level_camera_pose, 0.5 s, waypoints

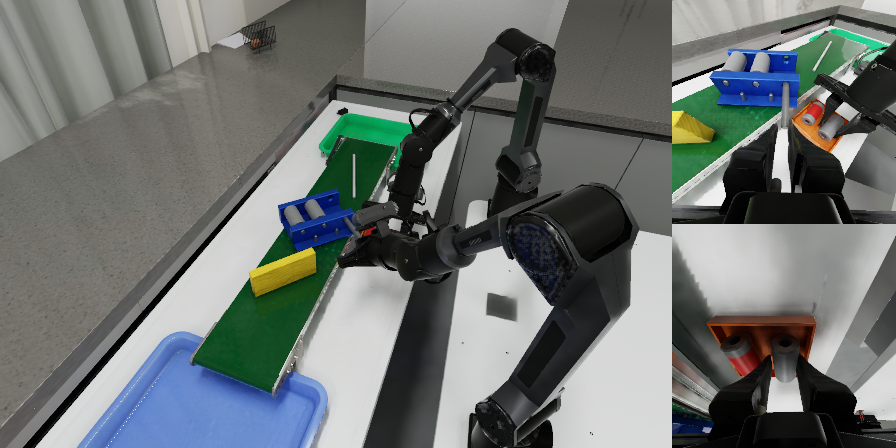R 126 658 664, -15 95 -28, 94 5 -35, 30. L 55 575 576, -35 56 76, 91 0 42, 9. Camera 683, 0 67 74, 100 0 0
R532664416485595472594505465030 L514644394465556576591500542009

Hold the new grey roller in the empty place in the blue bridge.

R519640420471589465596529496000 L514644394465556576591500541000
